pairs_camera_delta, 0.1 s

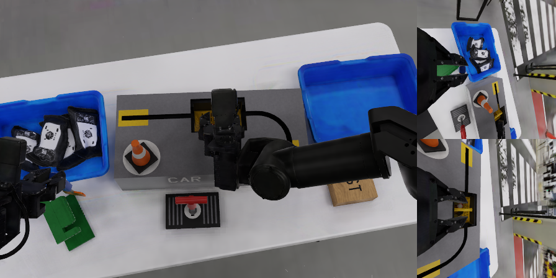R 25 -51 1058, -3 -40 92, 100 -4 1, 42. L -332 80 945, 10 -23 97, 99 15 -7, 24. Camera 1118, 0 -36 -93

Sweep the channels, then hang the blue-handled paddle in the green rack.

R: grip=+1 | L: position x=-15 y=+10 z=-2 rotation rx=-0.1 ry=-0.4 rz=-0.1 grip=-24
